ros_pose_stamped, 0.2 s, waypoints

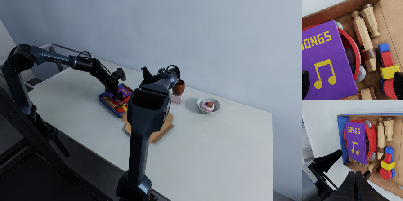R 404 -61 186, 15 78 -61, -24 -57 -78, 0. L 374 84 100, 41 -11 -91, -53 -84 -13, 95. Camera -109 -429 657, 63 39 -67, 52 -85 0
right_pose: {position: {x: 0.4039, y: -0.0608, z: 0.1859}, orientation: {x: -0.887, y: 0.141, z: -0.015, w: 0.440}}
right_gripper: {position: 0.0000}
left_pose: {position: {x: 0.3743, y: 0.0840, z: 0.0998}, orientation: {x: -0.935, y: 0.283, z: -0.216, w: 0.006}}
left_gripper: {position: 0.0947}

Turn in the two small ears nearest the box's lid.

right_pose: {position: {x: 0.4299, y: -0.0550, z: 0.1636}, orientation: {x: -0.909, y: 0.077, z: -0.050, w: 0.407}}
right_gripper: {position: 0.0002}
left_pose: {position: {x: 0.3519, y: 0.0677, z: 0.1019}, orientation: {x: -0.919, y: 0.350, z: -0.183, w: 0.003}}
left_gripper: {position: 0.0946}
